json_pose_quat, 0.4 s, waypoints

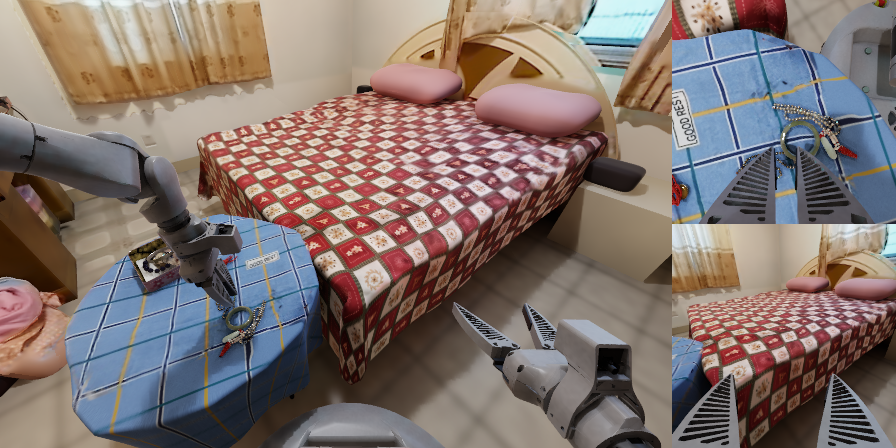R 338 -250 179, 93 2 -36, 0 -100 -4, 119. L 458 298 60, 1 -17 -99, -99 -12 1, 26. Base. Camera 46 26 613, 79 1 -62, 1 -100 -1
{"right": {"position": [0.338, -0.250, 0.179], "rotation": [0.016, -0.824, 0.009, -0.567], "gripper": 0.119}, "left": {"position": [0.458, 0.298, 0.060], "rotation": [0.061, 0.745, -0.662, 0.060], "gripper": 0.026}, "base": [0.000, 0.000, 0.000]}

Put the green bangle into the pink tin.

{"right": {"position": [0.338, -0.250, 0.180], "rotation": [0.016, -0.823, 0.009, -0.568]}, "left": {"position": [0.465, 0.297, 0.059], "rotation": [0.053, 0.744, -0.663, 0.065], "gripper": 0.028}}
